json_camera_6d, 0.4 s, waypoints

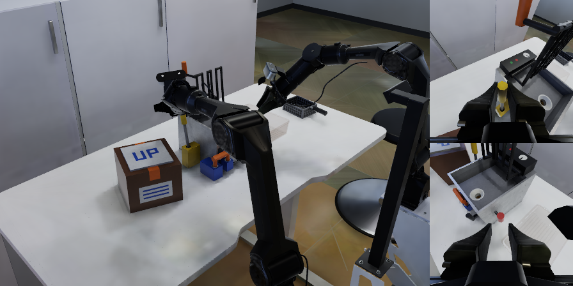R 146 -111 1368, -67 65 36, -3 -52 86, 30. L -97 -101 1276, -3 7 100, 99 -15 4, 16. Camera 762, 0 -86 -52
{"right": {"position": [0.146, -0.111, 1.368], "rotation": [-0.740, -0.563, -0.368, -0.034, -0.515, 0.856], "gripper": 0.030}, "left": {"position": [-0.097, -0.101, 1.276], "rotation": [-0.157, -0.985, 0.070, 0.987, -0.154, 0.037], "gripper": 0.016}}

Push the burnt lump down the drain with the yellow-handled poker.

{"right": {"position": [0.146, -0.111, 1.367], "rotation": [-0.740, -0.562, -0.368, -0.035, -0.514, 0.857], "gripper": 0.030}, "left": {"position": [-0.092, -0.093, 1.276], "rotation": [-0.116, -0.993, 0.020, 0.992, -0.114, 0.051], "gripper": 0.001}}
